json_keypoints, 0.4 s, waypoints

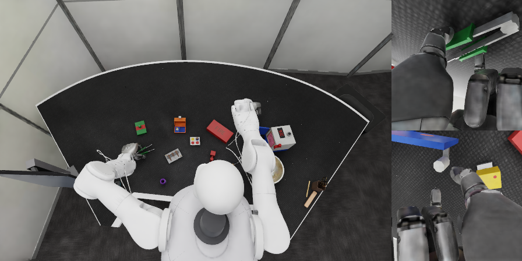R 624 -263 146, -32 -38 -86, -77 64 0, 32, tips -53 -76 197, -49 -116 196, -28 -79 95, -8 -80 88, 11 -86 81. L 412 427 13, 13 -22 -97, 86 51 0, 46, tips -53 71 193, -52 129 193, -26 85 90, -5 87 85, 13 92 75. Camera 33 53 1293, 40 2 -92, 6 -100 0
{"right": {"points": [663.2, -217.2, 250.1, 644.4, -280.0, 146.2, 604.5, -246.8, 146.4], "thumb": [-52.8, -75.9, 196.6], "index": [-49.4, -115.7, 196.3], "middle": [-28.1, -78.8, 94.7], "ring": [-7.6, -80.5, 88.4], "little": [11.3, -86.4, 80.9]}, "left": {"points": [396.9, 454.1, 129.1, 441.0, 444.0, 13.1, 383.8, 410.3, 13.3], "thumb": [-53.1, 71.4, 192.5], "index": [-52.2, 128.6, 193.3], "middle": [-26.5, 84.6, 90.4], "ring": [-5.0, 87.2, 84.6], "little": [12.7, 92.1, 75.1]}}

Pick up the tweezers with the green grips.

{"right": {"points": [662.7, -217.1, 250.1, 644.8, -280.4, 146.2, 603.1, -246.0, 146.5], "thumb": [-52.5, -76.7, 196.4], "index": [-49.1, -114.8, 196.0], "middle": [-28.1, -78.9, 94.6]}, "left": {"points": [396.5, 454.7, 126.9, 433.1, 439.2, 11.2, 391.6, 415.1, 11.2], "thumb": [-48.7, 80.9, 190.1], "index": [-48.5, 119.2, 191.5]}}
